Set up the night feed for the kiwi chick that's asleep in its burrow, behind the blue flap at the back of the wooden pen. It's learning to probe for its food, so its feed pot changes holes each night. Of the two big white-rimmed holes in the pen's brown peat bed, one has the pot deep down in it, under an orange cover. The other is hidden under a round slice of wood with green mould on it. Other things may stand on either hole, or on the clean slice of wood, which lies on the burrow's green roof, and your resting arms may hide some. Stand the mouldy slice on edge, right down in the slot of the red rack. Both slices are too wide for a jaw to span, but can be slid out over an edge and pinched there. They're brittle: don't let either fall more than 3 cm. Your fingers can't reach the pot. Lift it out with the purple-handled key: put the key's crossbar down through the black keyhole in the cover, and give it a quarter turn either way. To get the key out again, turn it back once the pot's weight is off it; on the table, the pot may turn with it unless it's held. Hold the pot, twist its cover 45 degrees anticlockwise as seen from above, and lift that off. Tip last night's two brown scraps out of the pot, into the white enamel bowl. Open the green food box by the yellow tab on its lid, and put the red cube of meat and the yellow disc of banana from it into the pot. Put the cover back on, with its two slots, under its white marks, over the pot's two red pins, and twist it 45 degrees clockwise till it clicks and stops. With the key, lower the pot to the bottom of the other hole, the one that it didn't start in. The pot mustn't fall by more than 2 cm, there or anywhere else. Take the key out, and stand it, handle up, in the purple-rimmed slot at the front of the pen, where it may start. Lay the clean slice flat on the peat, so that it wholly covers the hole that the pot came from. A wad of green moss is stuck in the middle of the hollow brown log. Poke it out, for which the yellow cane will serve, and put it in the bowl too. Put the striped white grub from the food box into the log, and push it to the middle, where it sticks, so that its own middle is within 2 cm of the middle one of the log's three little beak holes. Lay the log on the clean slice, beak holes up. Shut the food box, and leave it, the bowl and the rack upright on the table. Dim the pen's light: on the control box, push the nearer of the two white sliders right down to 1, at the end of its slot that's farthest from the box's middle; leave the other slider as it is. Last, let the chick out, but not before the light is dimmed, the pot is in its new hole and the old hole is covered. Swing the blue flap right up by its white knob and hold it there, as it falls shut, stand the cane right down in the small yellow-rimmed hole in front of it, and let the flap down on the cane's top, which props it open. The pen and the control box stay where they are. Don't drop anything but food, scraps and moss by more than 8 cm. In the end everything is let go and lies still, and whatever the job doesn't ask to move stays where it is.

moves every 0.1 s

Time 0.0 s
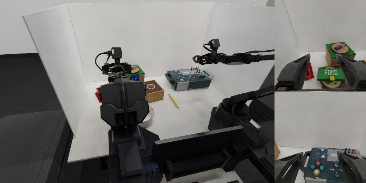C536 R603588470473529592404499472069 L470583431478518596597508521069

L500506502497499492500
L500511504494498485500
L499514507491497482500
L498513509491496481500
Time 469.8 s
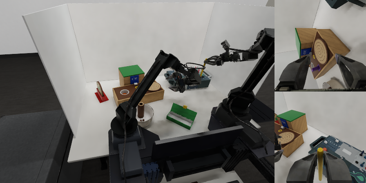C536 R618595470428541556439500421011 L558629452441552562542585468064

L523507465484500483500
L523507464484500483500
L523507465483500483500
L523508464483500483500
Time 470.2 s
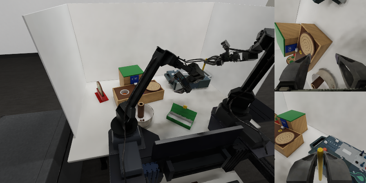C536 R618595470428541556439500421011 L564630442453574548559567455064

L522507464483500483500
L523507464484500483500
L523507464484500483500
L523507464483500482500
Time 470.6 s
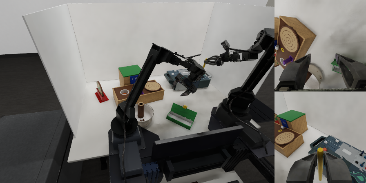C536 R618595470428541556439500421011 L570632430469590531573543446064

L522507464483500482500
L516505476489500489500
L513505479491500490500
L512506480490500490500
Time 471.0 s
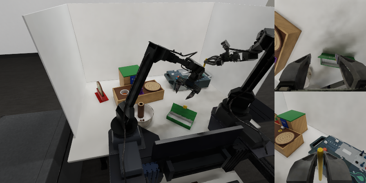C536 R618595470428541556439500421011 L574633422484597518579524443064

L513506480490500489500
L510505486493501493500
L509504488494501494500
L508504488495501495500
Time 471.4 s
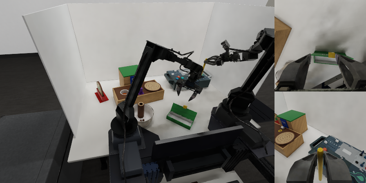C536 R618595470428541556439500421011 L577633417492599509581512443064

L508505488495501495500
L508505489495501495500
L508505489495501495500
L508504490495501495500
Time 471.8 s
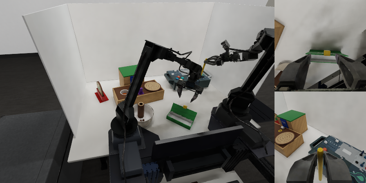C536 R618595470428541556439500421011 L578633414498600504582504443064

L507504490495501495500
L506504493497501497500
L504504495
L504504497
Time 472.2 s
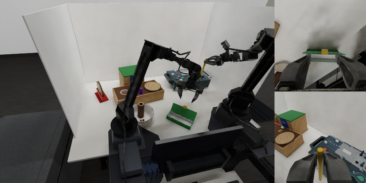C536 R618595470428541556439500421011 L579634413501600501583500444064

L504504497
L504503497
L504503497
L504503497
L504504497
L504503497
L504503497
L503503497
L502503498
L502503498
L502503498
L502503498
L501504498
L502503498
L501503499
L500503499
L501503499
L501503500
L501503499
L500503499
L500502500
L501502499
L500503499
L500503500
L500502500
L500503499
L501517499499501500500
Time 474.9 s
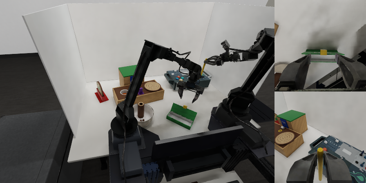C536 R618595470428541556439500421011 L580634413502600501582499443064

L502531498
L500542496499502501500
L498543494
L490530485
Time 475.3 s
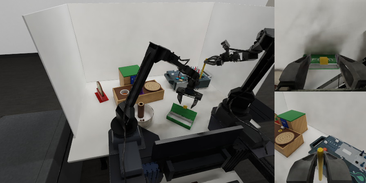C536 R618595470428541556439500421011 L580646412502600501581499442064

L484516477
L482504474
L483494475
L482495476
